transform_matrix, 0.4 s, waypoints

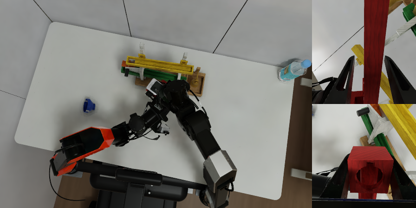R 362 9 214, 42 66 -62, 89 -43 14, 46. L 348 -57 149, 80 -60 -3, 39 55 -74, 44. Camera 163 -35 1047, 17 3 -98, 21 -98 1
right matrix: 0.177 0.890 0.420 0.362 0.612 -0.434 0.661 0.009 0.770 0.140 -0.622 0.214; gripper: 0.046
left matrix: -0.462 0.390 0.797 0.348 -0.574 0.554 -0.604 -0.057 -0.676 -0.736 -0.032 0.149; gripper: 0.044

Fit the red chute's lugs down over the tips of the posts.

right matrix: 0.177 0.890 0.420 0.362 0.613 -0.434 0.661 0.009 0.770 0.140 -0.622 0.214; gripper: 0.000
left matrix: -0.468 0.384 0.796 0.353 -0.568 0.560 -0.604 -0.060 -0.677 -0.735 -0.044 0.147; gripper: 0.045
